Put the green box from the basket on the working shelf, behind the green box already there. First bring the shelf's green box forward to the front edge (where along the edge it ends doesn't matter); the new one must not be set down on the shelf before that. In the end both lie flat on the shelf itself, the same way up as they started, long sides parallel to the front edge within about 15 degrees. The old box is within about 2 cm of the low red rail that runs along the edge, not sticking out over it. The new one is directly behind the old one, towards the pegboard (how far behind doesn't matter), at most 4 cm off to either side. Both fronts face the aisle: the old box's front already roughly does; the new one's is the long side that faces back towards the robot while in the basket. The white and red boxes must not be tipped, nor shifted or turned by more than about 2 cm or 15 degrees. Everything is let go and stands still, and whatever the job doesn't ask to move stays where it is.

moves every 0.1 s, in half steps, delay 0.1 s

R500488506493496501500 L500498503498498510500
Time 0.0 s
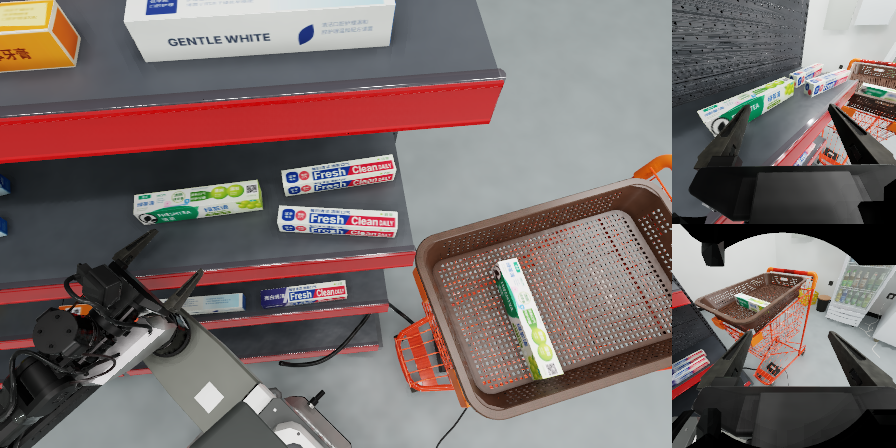C567 R566676196567510574574503433107 L437666310563497578578499437106

R501476513486494502500 L501492504498498518500
R504462523479490503495 L501486507494496527500
R508456530474490504495 L501486510493494534500
R512456540471486507493 L504484513491494535500
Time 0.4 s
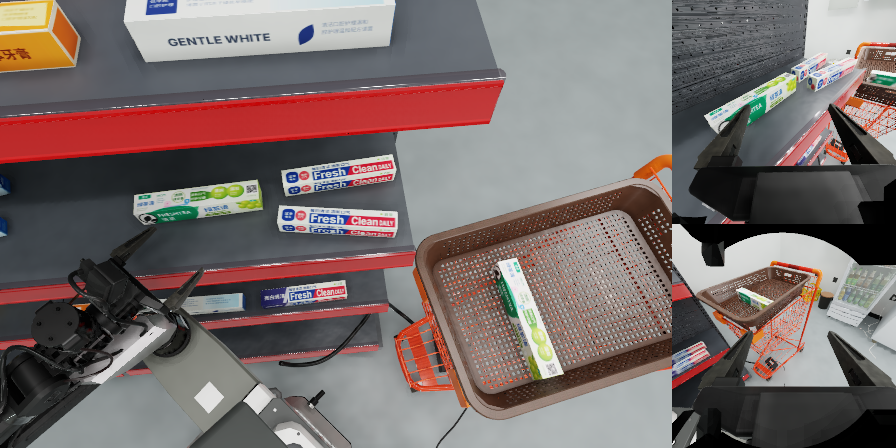C567 R566672198562518576578497437104 L437665310561508579578509438106

R519460542468488507495 L505484514490496536500
R521464551468484507494 L506486516490498536494
R525468555470486508500 L506486516490498536494
R529474562471484510494 L506488519487500536494
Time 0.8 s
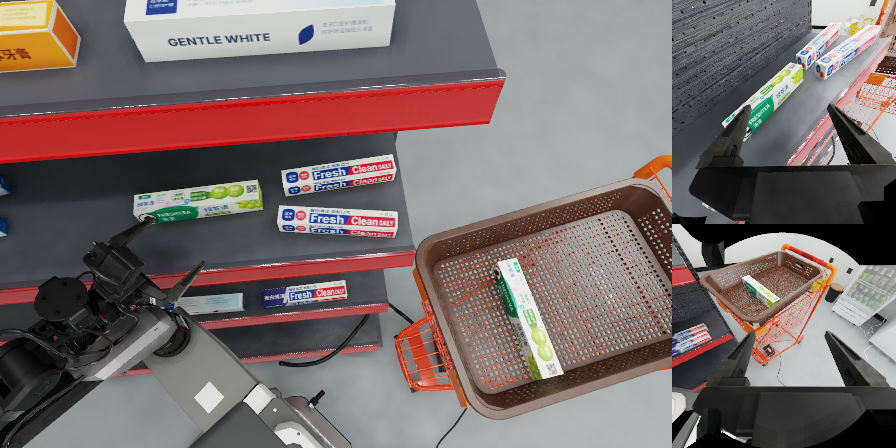C567 R569663206554534577584488447096 L438663313555528579575526439103

R533478567470482508495 L504488523485498535500
R539488567470484508493 L512490519485506535500
R542494570473484508495 L507492523486502532500
R529500550483490508500 L508494515492502521500
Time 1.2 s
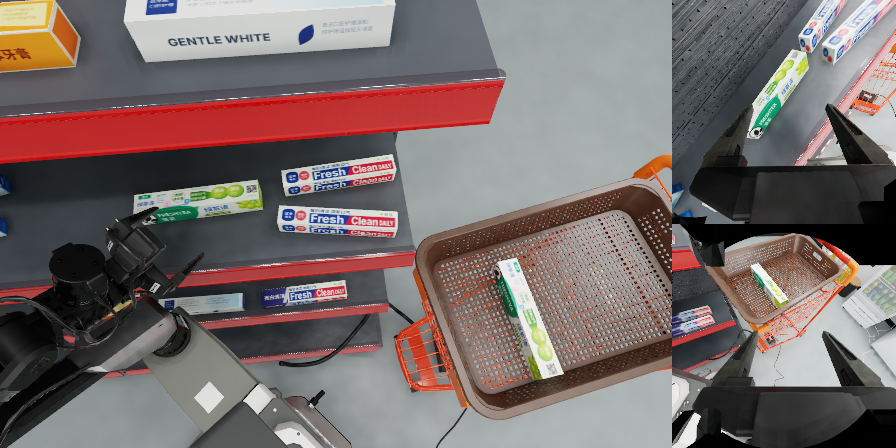C567 R575658220541552575591482463087 L438661317545549575566539435099

R529506550483490508500 L506496516491504519495
R530508557480486507500 L506496516487506525495
R530506554484488506500 L500494521488500519500
R530520554483488508492 L505498520488502519500
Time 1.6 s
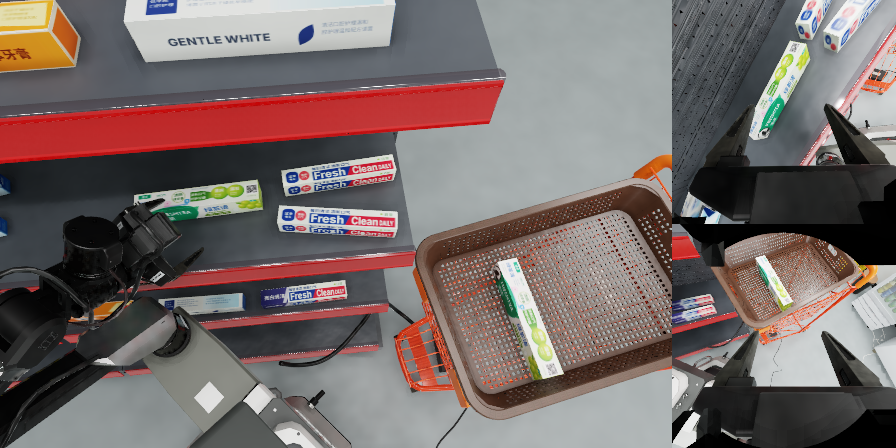C567 R579659228534561572594482471087 L439661319540559570558543431095

R531522561483484508492 L502500523486502523500
R530520557484486506500 L508498517488506519500
R531532555484488506500 L506500522485506519495
R529536560483484508500 L504502523485508522495
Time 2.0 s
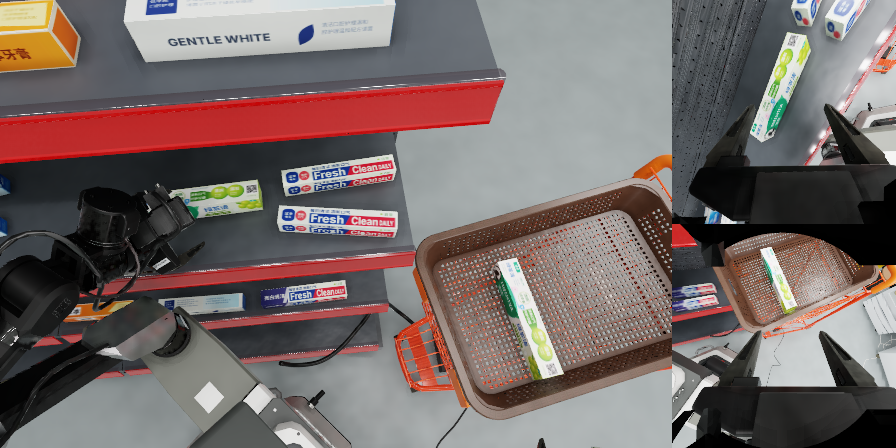C567 R584662239524569568597484483080 L440661322532571562548545424093

R527532554485486508500 L504500523486504518500
R528540552485488508493 L504504523484506518500
R528546555485486508493 L504504523482508519500
R524540551488488508500 L504504523484506518500
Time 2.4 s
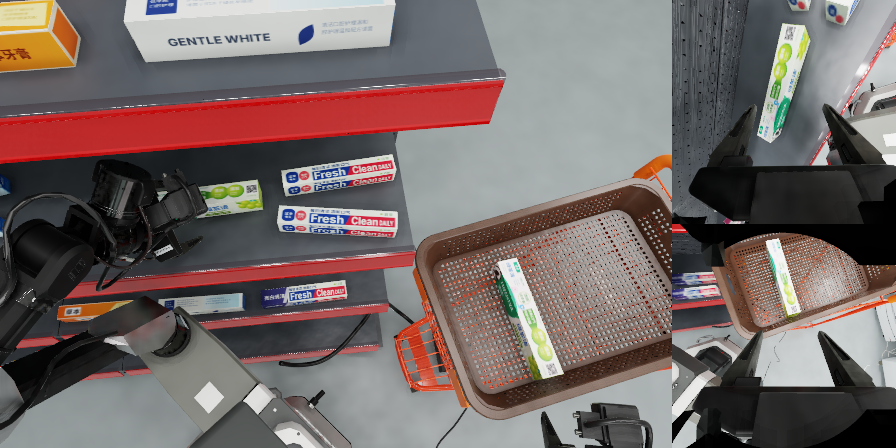C567 R588667248515575564599486493076 L440661325526580554539543418090

R523550549487488509500 L503506524482508516495
R524554551485486508500 L502506526481510517495
R522548545490488507500 L503506524484506515500
R520556544488488508493 L503510524482506513500
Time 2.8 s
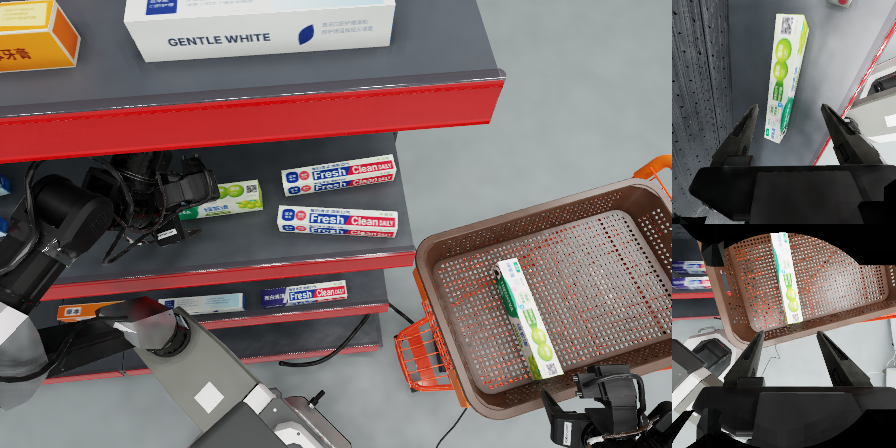C567 R593677258505581558600492503074 L441663330518589541529535411086

R518558541488486508493 L502510523481510515500
R516552539490488507500 L500510524481508512500
R510538523493494504500 L502506517490504507500
R507530520496494504500 L501506513491502505495
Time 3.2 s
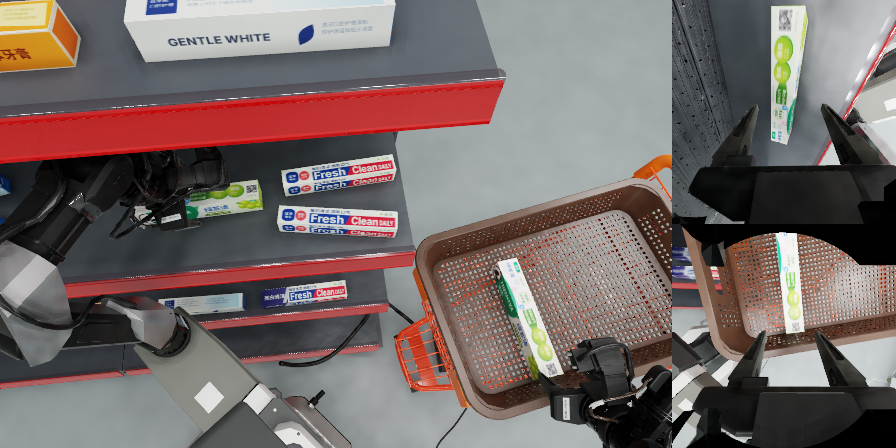C567 R595684263498585553599496510067 L441665333513594531521528406086

R509526519497494503500 L501506510491504505495
R509526519497494503500 L501504513491504505500
R505526514496494504500 L499506511490504504500
R505520512 L501504510493504504500
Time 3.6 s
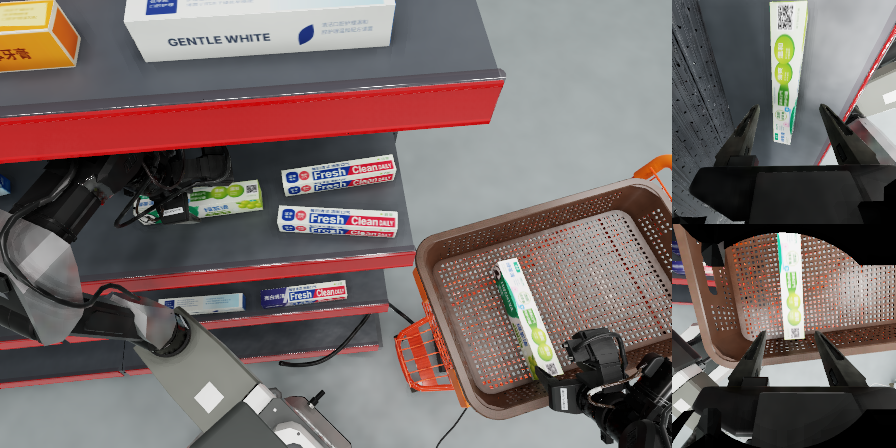C567 R596689266494586551599498514067 L441666334511596525518523404082

R505516512 L500504508494502503500
R505514512499496501500 L501502507496502501500
R505514512 L501502507496502501500
R505516512499496501500 L501502507494504503500
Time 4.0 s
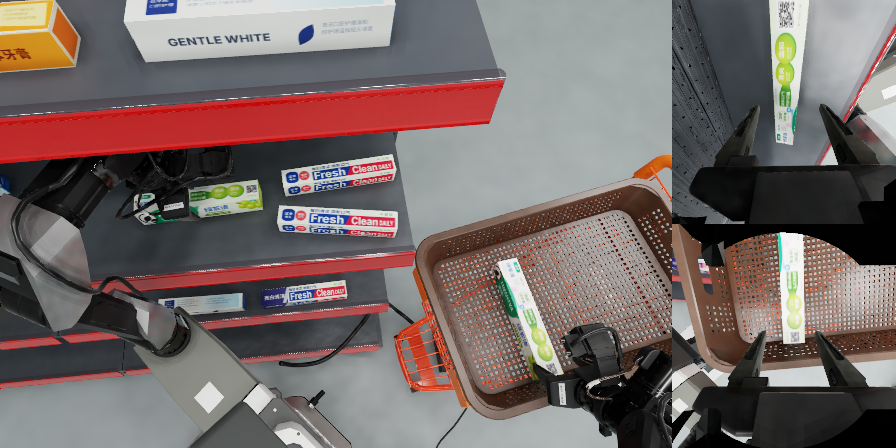C567 R597692268492586550599500516067 L440666336509597521516519403082

R504512507 L501502507
R503506506 L503502506
R503502503
hold
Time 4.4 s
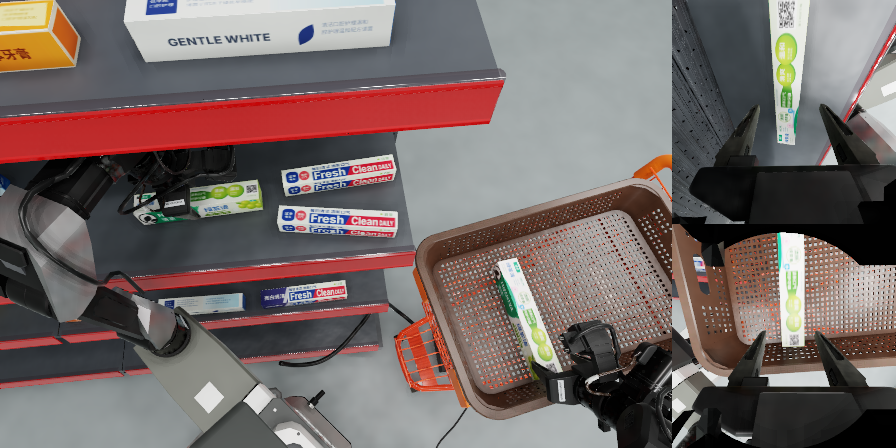C567 R597693269491587549599500517067 L441667336508598519514517403082

hold
hold
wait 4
R501508507 L500510500497500503500
R501516513500498500500 L499520501493500504500
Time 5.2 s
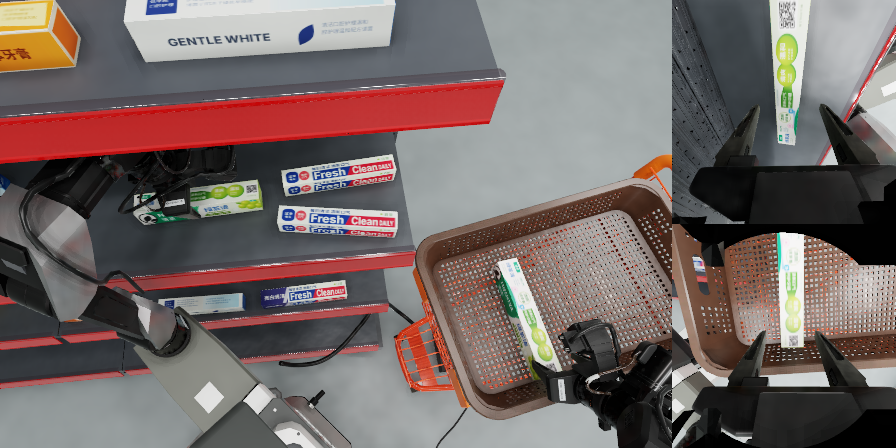C567 R597693269491586550598500518067 L441667336508598519514517403082

R500530521500496500500 L499530501488500505495
R500540527499494501500 L500538503484500506495
R497542527 L500538503484500506494
R496538522 L498536504487500506500
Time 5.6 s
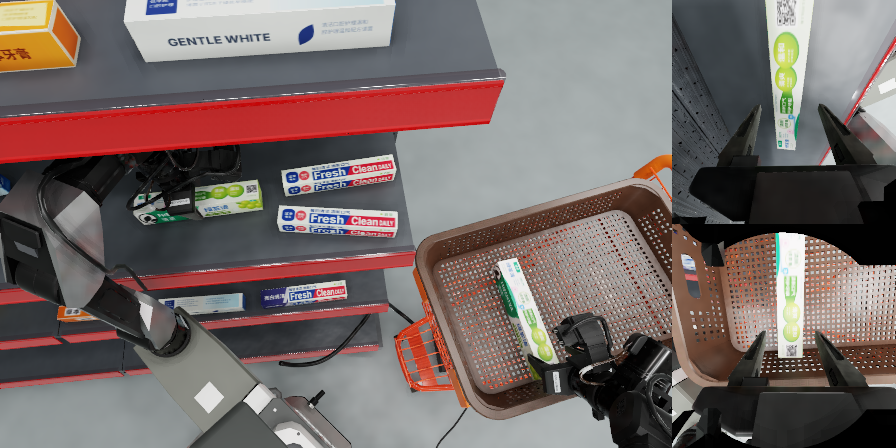C567 R598699274490586549598500521067 L441673337505599510514510401076

R496530517 L499530501490500507500
R497518508 L500518500493500504500
R497516506 L500514500494500503500
R498516507 L500514500494500503500
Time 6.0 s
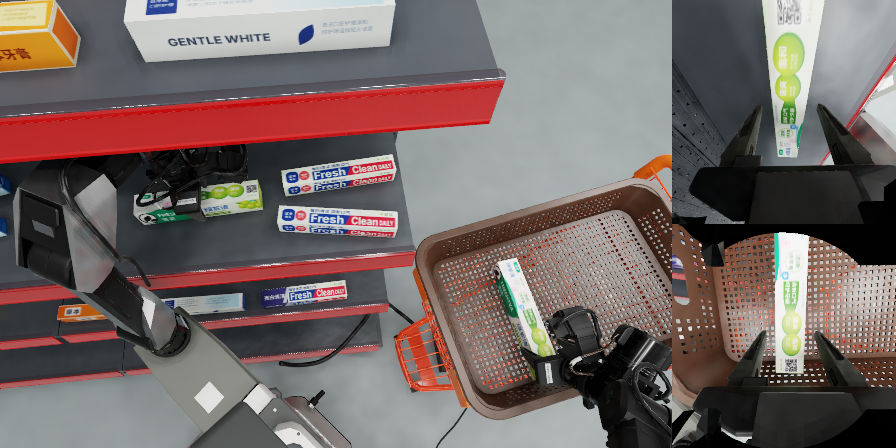C567 R597703277489586550598500521067 L441676338503600506514505401074

R497518506 L499516499494500503500
R497520506 L499516499493500504500
R497520506 L499516499493500504500
R497520506 L500516500494500503500
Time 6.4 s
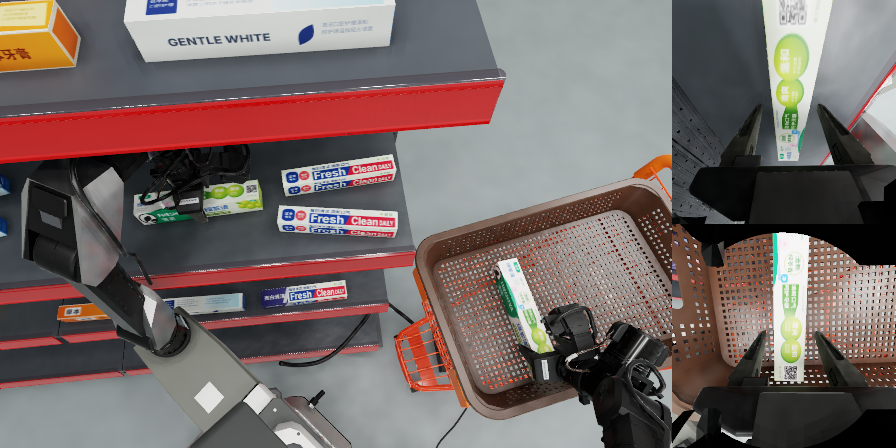C567 R597705279489586550598500521067 L441679338501600502514502401074

R497514503 L500510500
R497508500499500499460 L499506499499500501460
R499504499499500499460 L499504499499500501460
R497502497499500499471 L500502497499500501464
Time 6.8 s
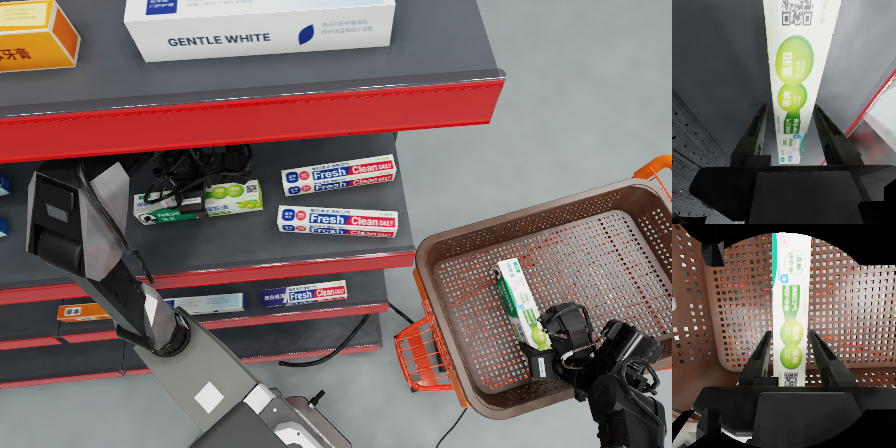C567 R597707279489586550598500521037 L441680338501600500514500401042

R499502499499502499487 L499502499499500501482
R499502499499502501490 L499502499500502500490
R499502499499500501490 L499502499500500500490
R499500499500500500490 L499500499499500501490
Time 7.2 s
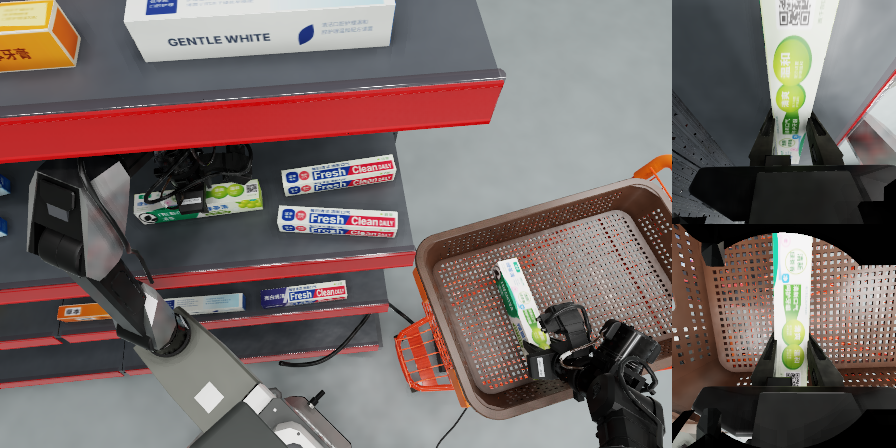C567 R597707279490586549598500521035 L441680338501600500514500401034

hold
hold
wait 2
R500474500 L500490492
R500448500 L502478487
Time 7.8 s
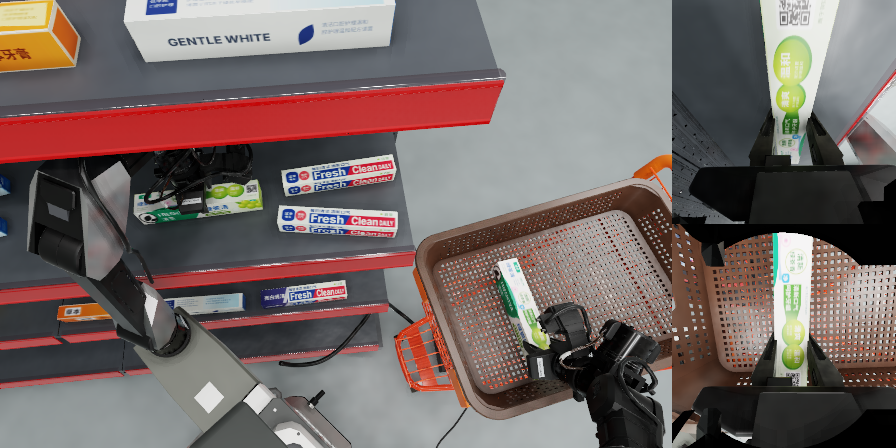C567 R596707279489587549598500521035 L441680338500600500514500401034

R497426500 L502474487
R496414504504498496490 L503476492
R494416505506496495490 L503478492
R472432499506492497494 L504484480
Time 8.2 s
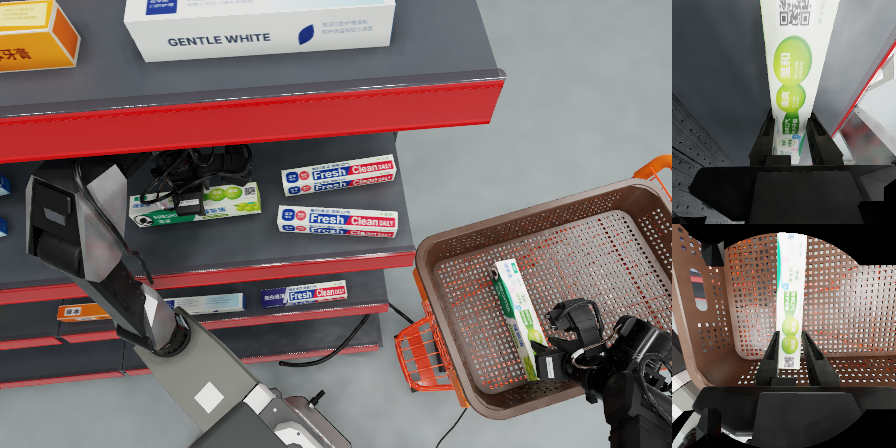C567 R595693278488587548598501522025 L441677335499600498514498401034

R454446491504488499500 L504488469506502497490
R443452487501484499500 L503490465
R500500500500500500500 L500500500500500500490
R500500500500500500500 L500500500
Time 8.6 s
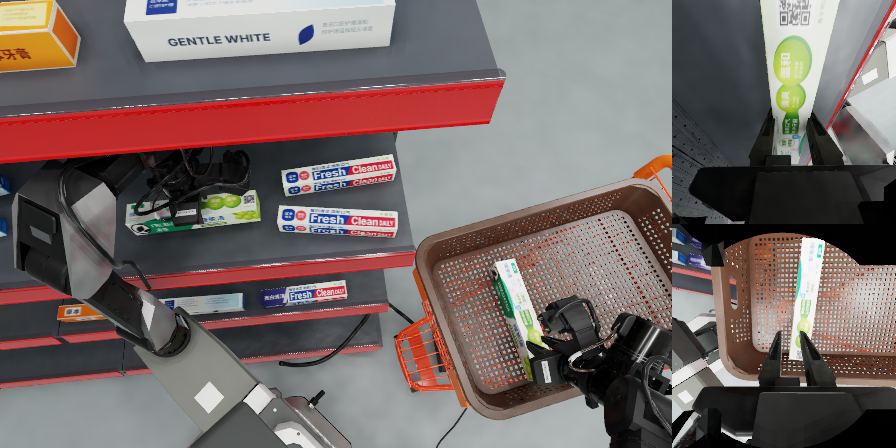C567 R588686276486587548596500528024 L441675330500600499513499401034

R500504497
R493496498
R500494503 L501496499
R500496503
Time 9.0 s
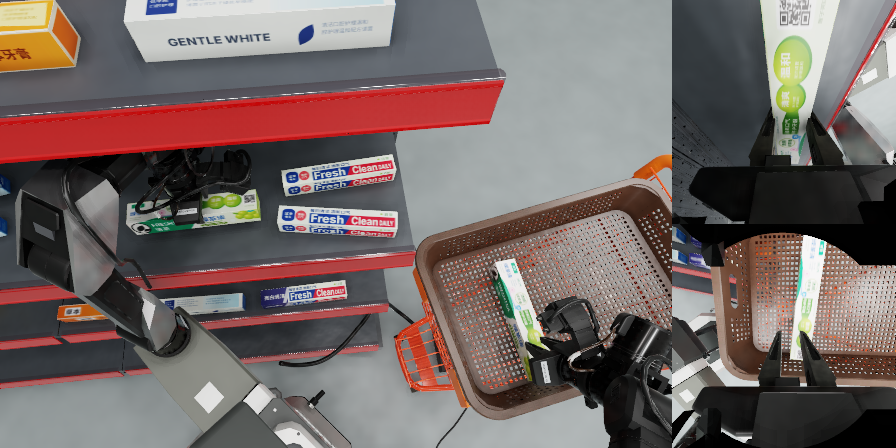C567 R588687276485587546596501528024 L441676331499600498514498401034

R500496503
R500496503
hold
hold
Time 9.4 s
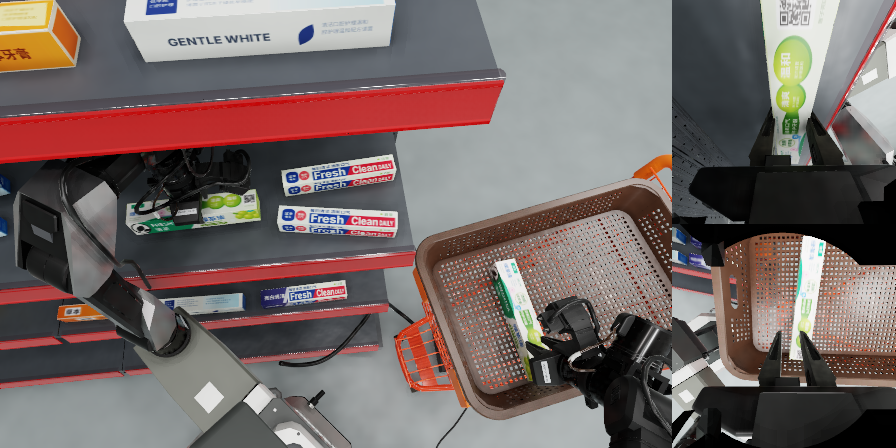C567 R588687276486587547596501528024 L441675331499600499514499401034

hold
R509506495501502499512 L501498486501502499490
R519516488501506499512 L502496469
R531528480500510500529 L504496459503502497490
R541534477501514501523 L504498456
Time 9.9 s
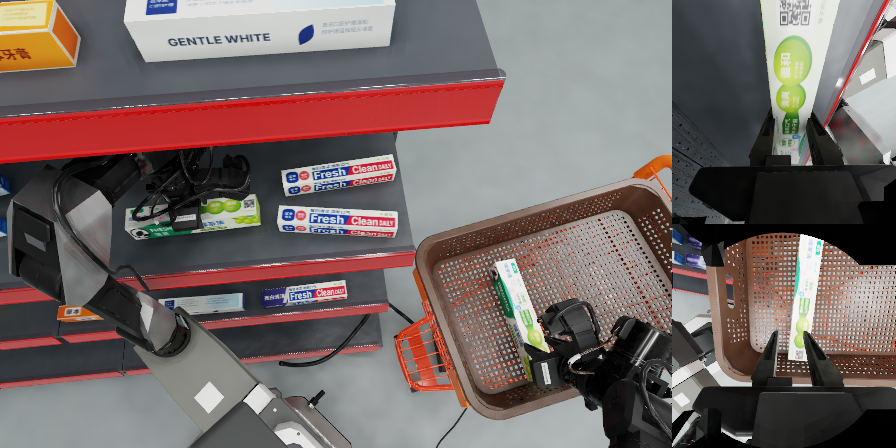C567 R590689275487587548596499527040 L441675327500600499514499401034

R533542486501512501522 L504502453501504499490
R523550496500510500513 L504504451503506497490
R510550508500506500507 L502510463
R501548510 L501512477
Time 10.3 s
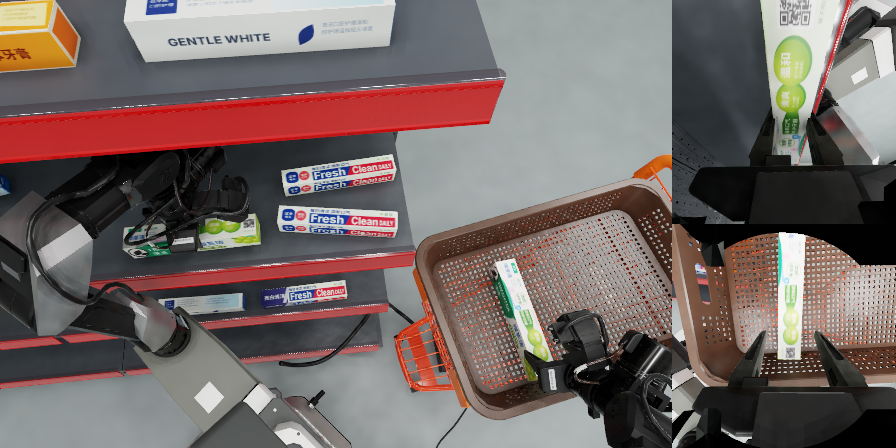C567 R595696274491585551598498520067 L442676318501600501512501401034

R497542511 L501512486
R497526506 L500508492
R498522504 L502508496
R500520506 L501508499
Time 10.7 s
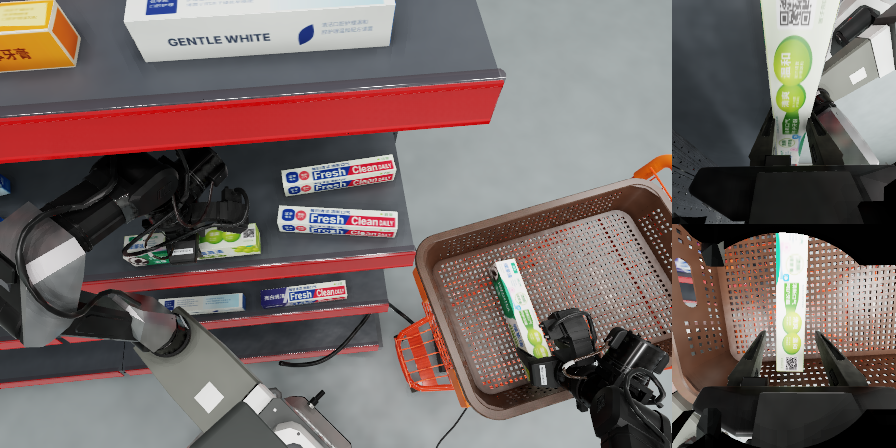C567 R595701276491586551598499519068 L442677316501600501511501401034

R498522507 L500508497
R497524506 L500508497
R498522504 L500508497
R498520504 L500508497
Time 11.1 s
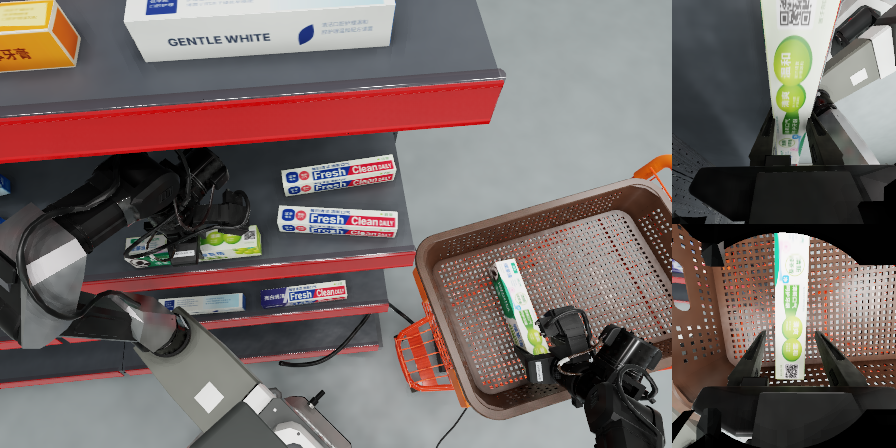C567 R595704278491585551598498519068 L442679315501600501511501401034

R498518504 L501508499
R499514501499500501460 L501504499
R500510500499500501460
R501506499499500501470
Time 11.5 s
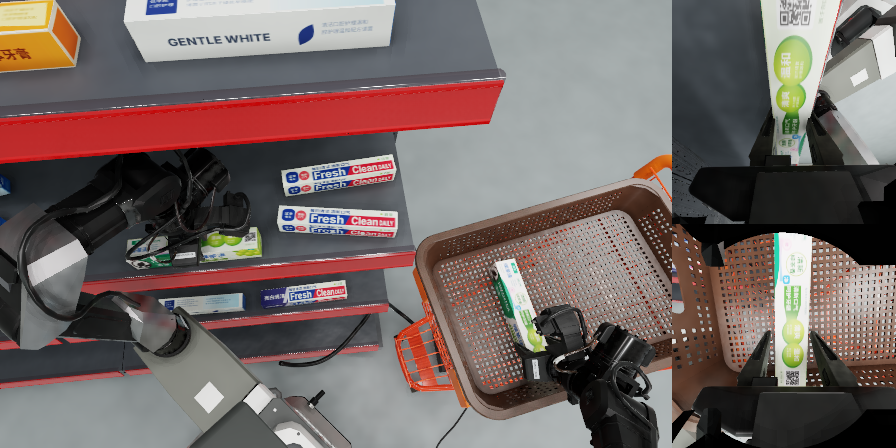C567 R595706279491586551598499519046 L442680315501600501511501401034

R501506499499500501487
R501506499499502501489
R500506497497502500490
R501504499499500501490
R501504499
R500506497
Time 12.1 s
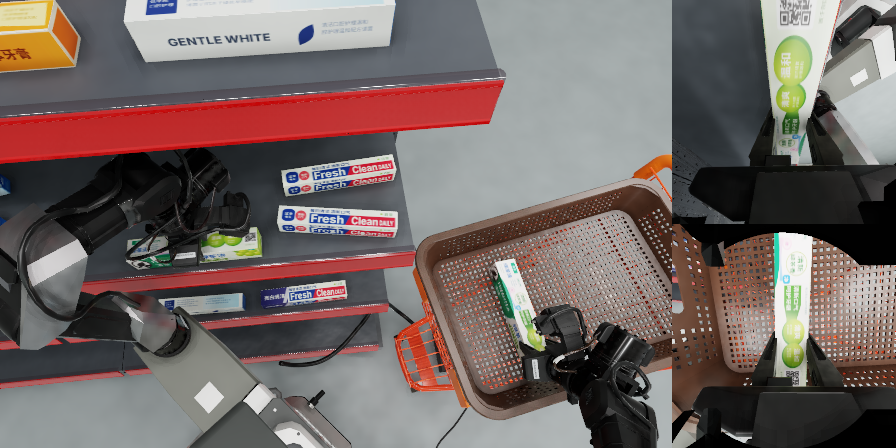C567 R595706279491586551598499519034 L442680315501600501511501401034

R499504499
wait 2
R500472500 L500502500
R500444500
R492424500501498499490 L499502501499500501490
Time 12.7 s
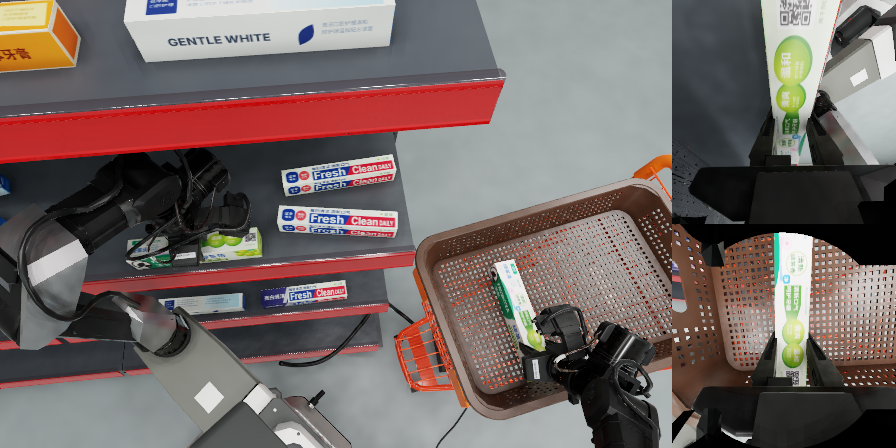C567 R594704277489587548598502519034 L442680315501600501511501401034

R484412501504496496490
R479404500506494495490 L500502503497500503490
R486432502507494496490
R470450497507490496490
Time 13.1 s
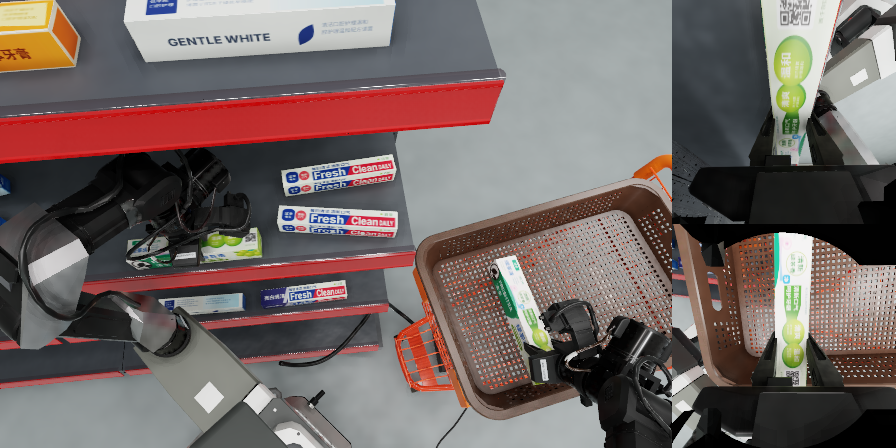C567 R591693277488587548598502522034 L442680315501600501511501401034

R447458489503484497490
R430454485504480499490
R451458490506486497490
R451466488506488497490
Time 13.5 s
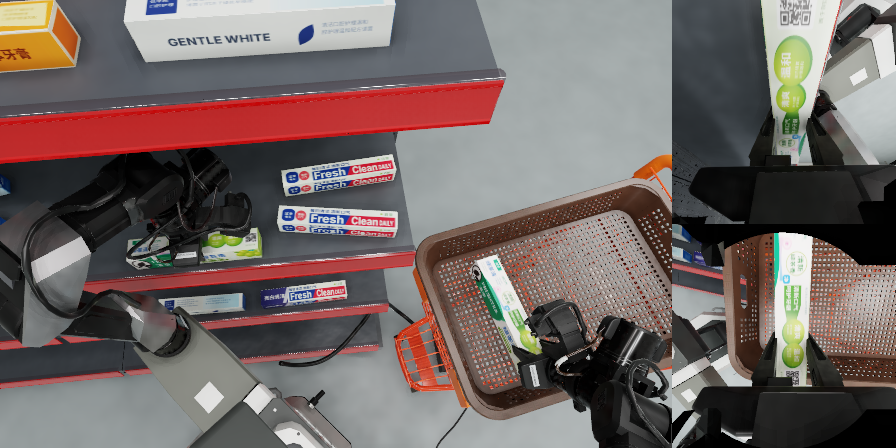C567 R581686274484587547595501532034 L442680315500600500511500401034

R439472483504484499490
R423470480504480499490
R447470489504486499490
R447470486504486499490
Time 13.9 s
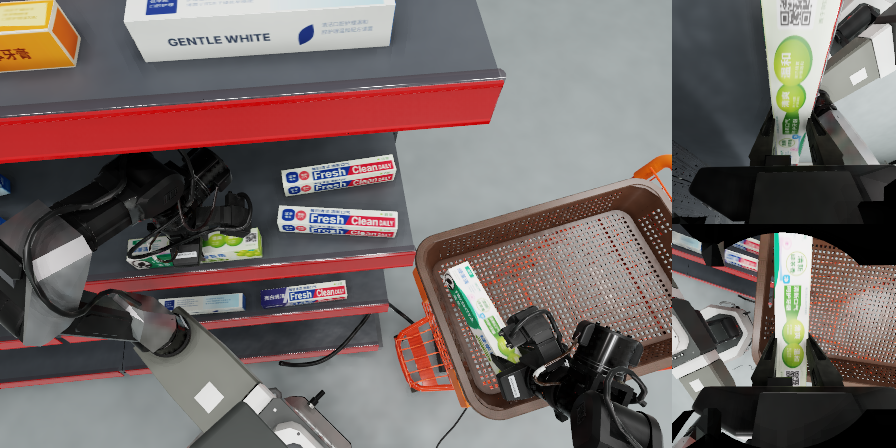C567 R571684271479587545592501540034 L442680315500600500511500401034

R439472483504482499490
R425472479504478499490
R447474486504486499490
R448474485504486499490
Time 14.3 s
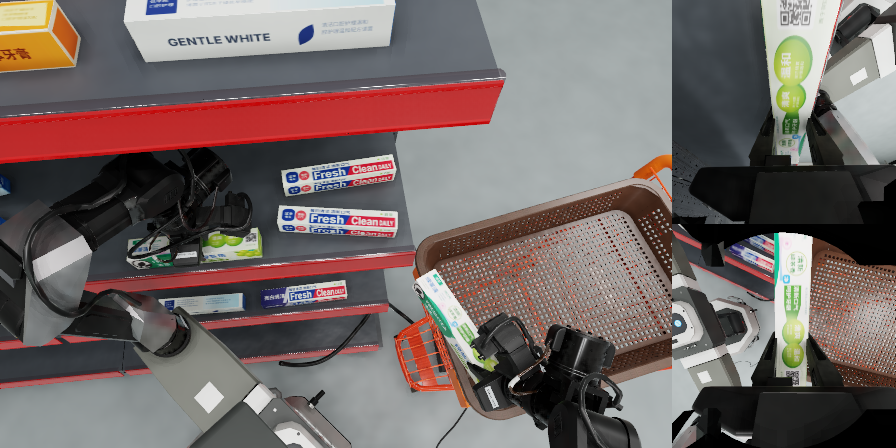C567 R560681268474587542587501550034 L442680315500600500511500401034

R439474483504484499490
R430474479504480499490
R448476485504486499490
R458478487504488499490
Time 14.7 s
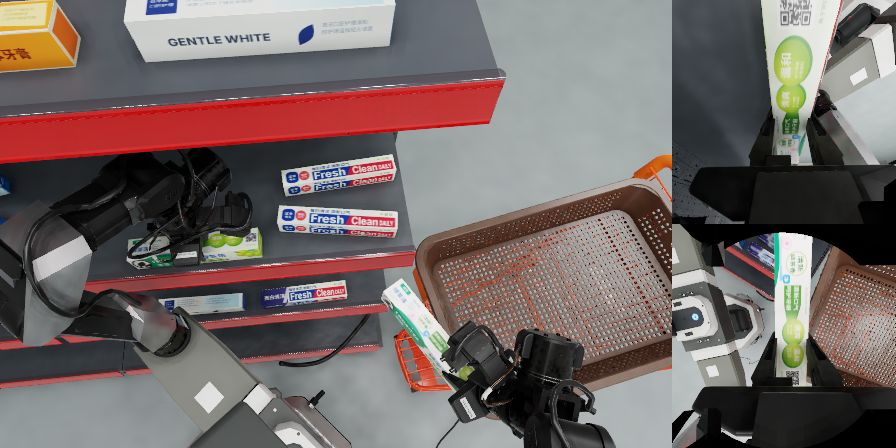C567 R548678265470587539581501559034 L442680315500600500511500401034

R461480487504490499490
R462482488504490499490
R469482490504492499490
R475484493503494500490
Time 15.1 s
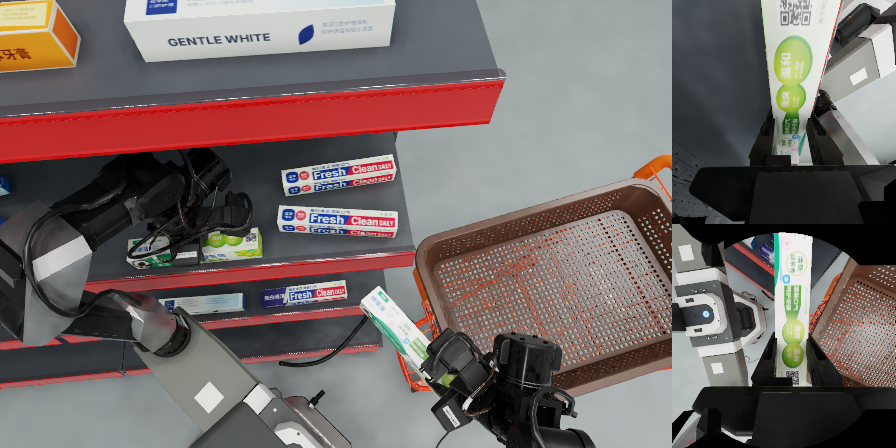C567 R541676263467587538576501564034 L442680315500600500511500401034

R481486493503494500490
R483488496504496499490
R483488496506496500490
R483486496506496500490
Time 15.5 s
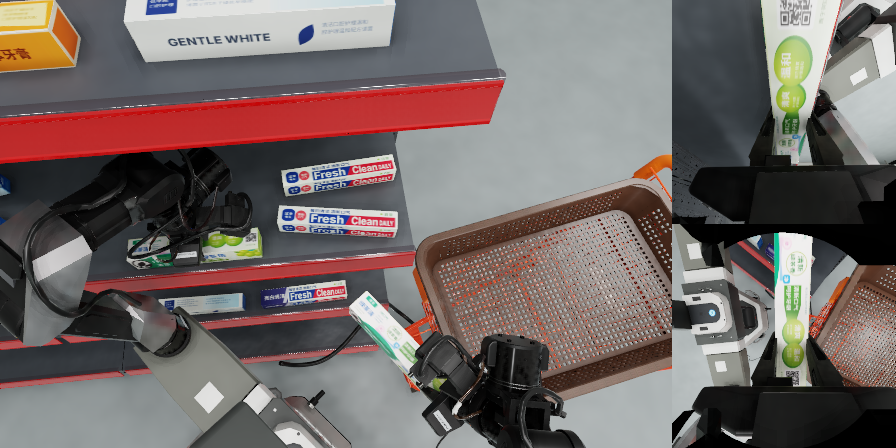C567 R538675261466587536574501567034 L442680315500600500511500401034

R485486495503496500490
R489488497
R494490500
R497488503
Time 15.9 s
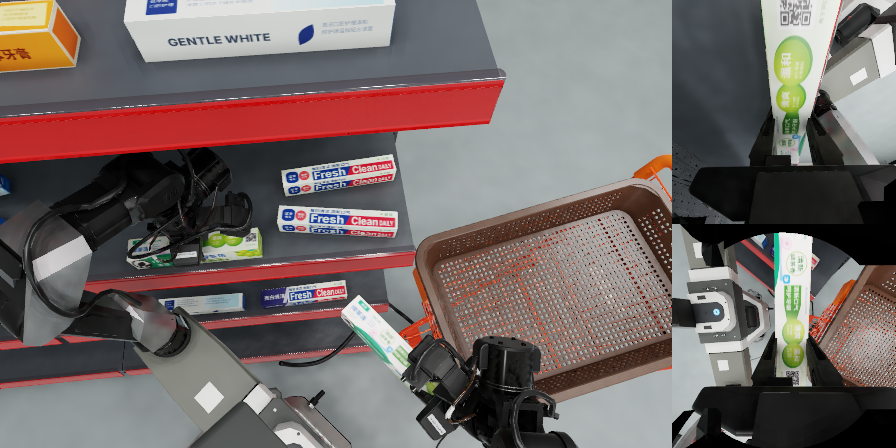C567 R536675260465587535573502568034 L442680315500600500511500401034

R499488501
R499488501
R499490501
R499492501
R500494503
hold
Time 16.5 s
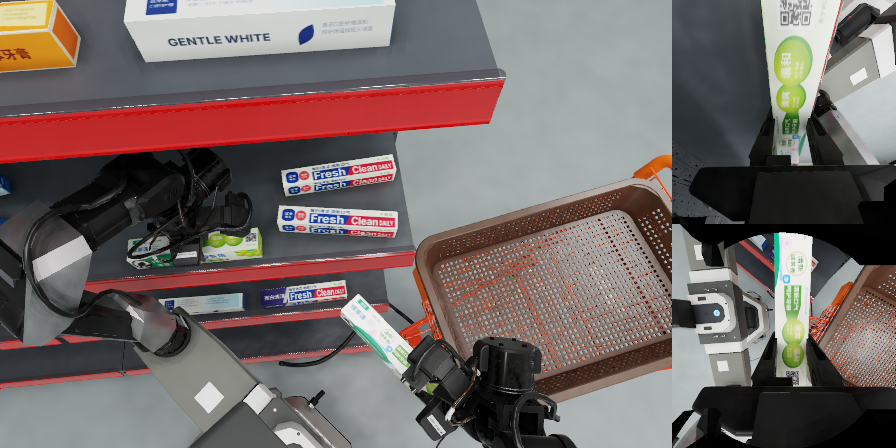C567 R535674260465586536573501569034 L442680315500600500511500401034

hold
hold
hold
L500500500500500500532
L500500500500500500532
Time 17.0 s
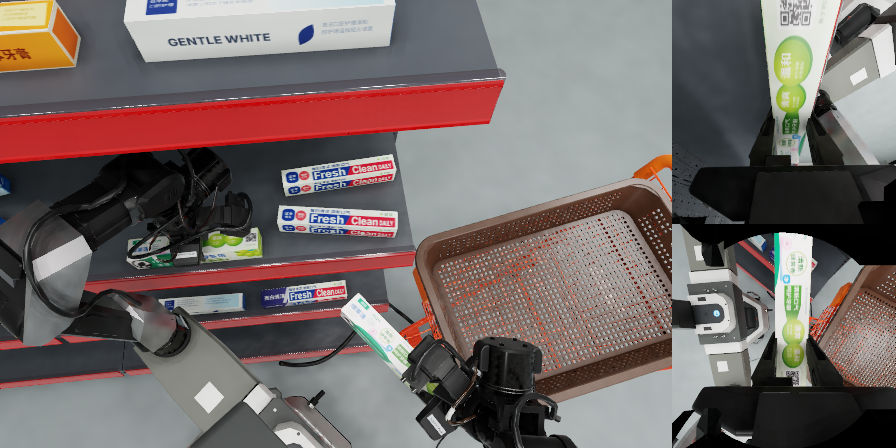C567 R535674261465586536573501569034 L442680315500600500511500401039

L500500500500500500522
L499500499500500500505
hold
L500500500
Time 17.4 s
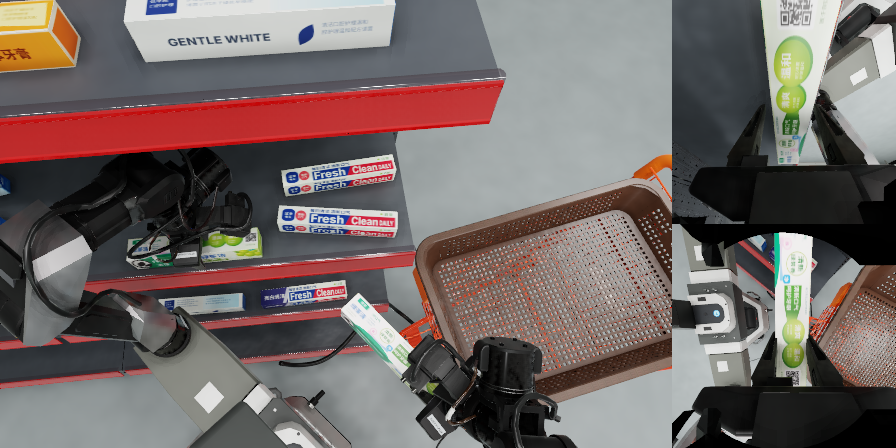C567 R535674261465586536573501569034 L442680315500600500511500401065

hold
L500474500503500497500
L500448500509500495500
L526430496511510485500
L546422485511518477500
L563450478504524480500
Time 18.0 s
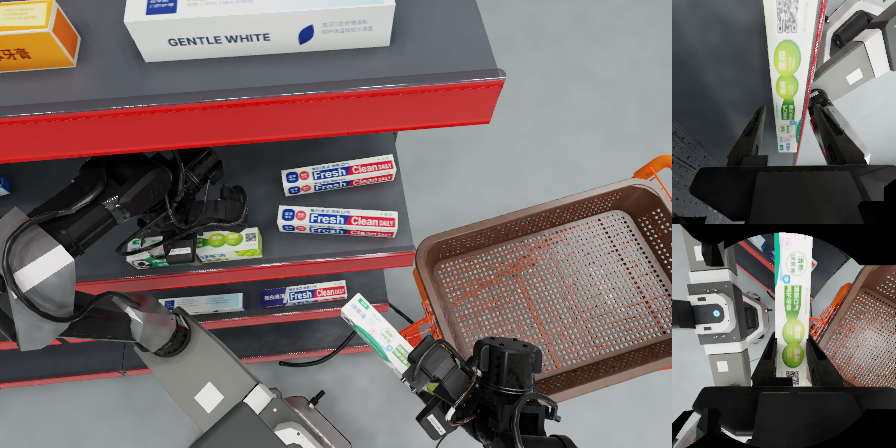C567 R535674261465586536573501569034 L445671314506600503507503400065

L569480472495526486500
L556498476492524491500
L558502478492524494500
L565500474492526494500
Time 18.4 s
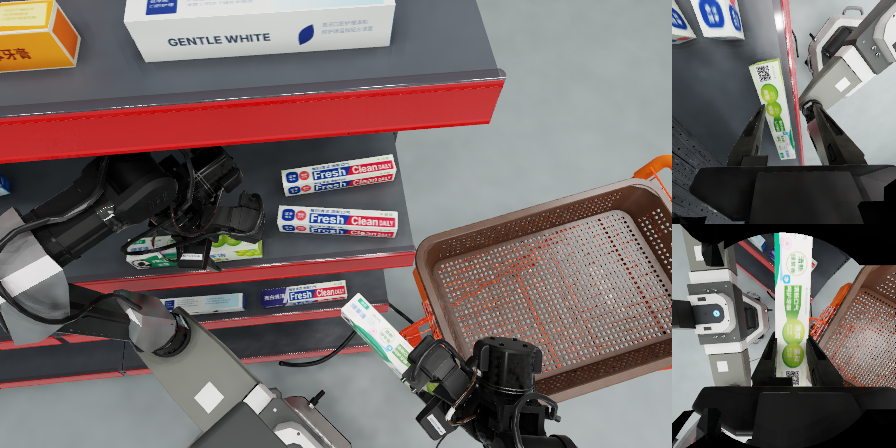C567 R535674261465586536573501569034 L456666309516599499491500400065

L559500479492522494500
L561502478492522494500
L565500474492524494500
L558500478493522495500
